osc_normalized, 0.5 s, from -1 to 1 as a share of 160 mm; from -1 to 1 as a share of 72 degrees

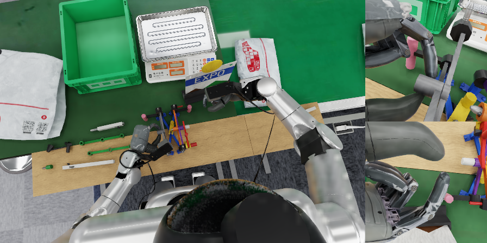R 376 -110 207, -70 55 -45, 69 38 -61, 18, tips 64 142 100, 66 140 131, 26 100 80, 23 99 84, 8 124 87. L 329 85 75, 35 -60 -72, -92 -7 -38, 16, tips 37 -137 104, 22 -134 144, -11 -109 87, -17 -111 85, -26 -133 88. Camera 155 10 1008, 22 -3 -98, -13 -99 0

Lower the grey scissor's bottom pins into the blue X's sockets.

[0.000, 0.000, 0.000, 0.000, 0.000, 0.000, 0.57, 0.000, 0.000, 0.000, 0.000, 0.000, 0.000, 0.000, 0.000, 0.000, 0.000, 0.000, 0.000, 0.000, 0.000, 0.000, 0.005, 0.006, -0.049, 0.000, 0.000, 0.000, 1.00, 0.000, 0.000, 0.000, 0.000, 0.000, 0.000, 0.000, 0.000, 0.000, 0.000, 0.000, 0.000, 0.000, 0.000, 0.000]
